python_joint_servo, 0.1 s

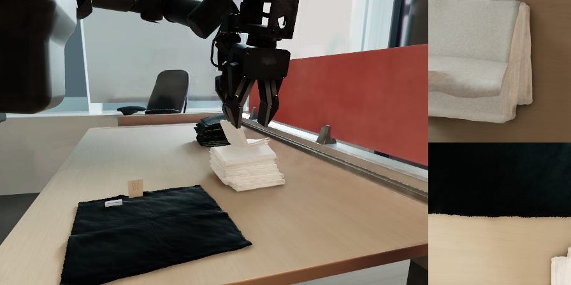R joints -102 -63 109 -130 -36 53 49, 360 -193 227, -3 22 -98, 100 9 -2, 46. L joints 81 141 69 -108 42 60 -41, 450 144 186, 4 -8 -100, -100 -1 -4, 9. Camera 163 -649 296, 27 94 -22, 96 -28 0
right.servo_j([-1.778, -1.099, 1.898, -2.273, -0.635, 0.926, 0.864])
right.gripper.move(0.046)
left.servo_j([1.410, 2.462, 1.210, -1.884, 0.741, 1.041, -0.709])
left.gripper.move(0.009)

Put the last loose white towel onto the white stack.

left.servo_j([1.458, 2.466, 1.205, -1.896, 0.753, 1.052, -0.668])
left.gripper.move(0.000)
